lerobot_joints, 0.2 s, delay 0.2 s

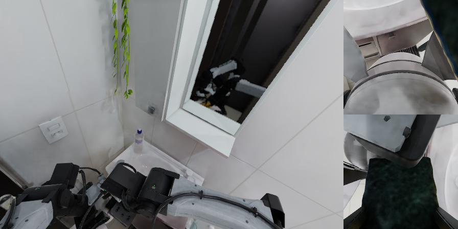R joints 50 83 74 -59 4 7, 222 14 236, 30 24 -92, 66 -75 2, 57. L joints -12 87 58 -51 31 57, 262 88 157, 4 -53 -85, -95 -28 13, 93. Camera 48 23 763, 67 -42 -61, -39 -90 19
{"right_j1.pos": 49.9, "right_j2.pos": 82.9, "right_j3.pos": 73.8, "right_j4.pos": -58.6, "right_j5.pos": 4.4, "right_j6.pos": 7.3, "right_grip.pos": 58, "left_j1.pos": -12.0, "left_j2.pos": 86.9, "left_j3.pos": 57.7, "left_j4.pos": -51.1, "left_j5.pos": 30.6, "left_j6.pos": 56.7, "left_grip.pos": 95}

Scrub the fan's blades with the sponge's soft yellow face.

{"right_j1.pos": 50.8, "right_j2.pos": 83.4, "right_j3.pos": 71.7, "right_j4.pos": -58.4, "right_j5.pos": 5.0, "right_j6.pos": 7.9, "right_grip.pos": 43, "left_j1.pos": -12.0, "left_j2.pos": 86.9, "left_j3.pos": 57.7, "left_j4.pos": -51.1, "left_j5.pos": 30.6, "left_j6.pos": 56.7, "left_grip.pos": 76}
